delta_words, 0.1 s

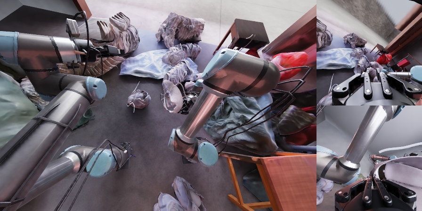R 148 581 181, -63 -47 -62, -55 -30 78, 6. L -167 331 388, 71 47 53, 70 -57 -43, 27. Camera 953, 3 93 36, 100 -3 0

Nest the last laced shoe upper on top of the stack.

R right 8 up 24 away 17 tipnear 2 cw 7 tipleft 6 close 6 L tipaway 0 close 1
